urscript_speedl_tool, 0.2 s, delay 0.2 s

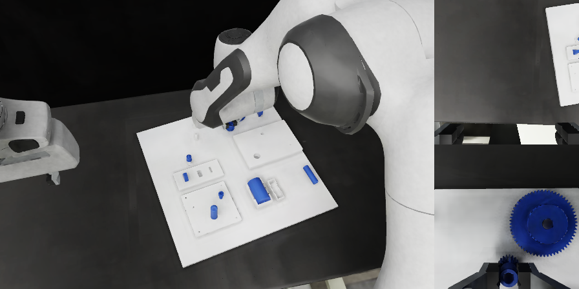R 39 766 619, 0 100 0, 93 0 37, 15. L -297 498 281, 2 100 -1, 97 -2 23, 78. Camera 796, 0 81 58, 100 0 0

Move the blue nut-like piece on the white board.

speedl(in_tool([0.045, -0.101, -0.033, 0.00, 0.00, 0.00]), a=5) # right
rq_move(255) # right
speedl(in_tool([0.000, 0.000, 0.000, 0.00, 0.00, 0.00]), a=5) # left
rq_move(0) # left
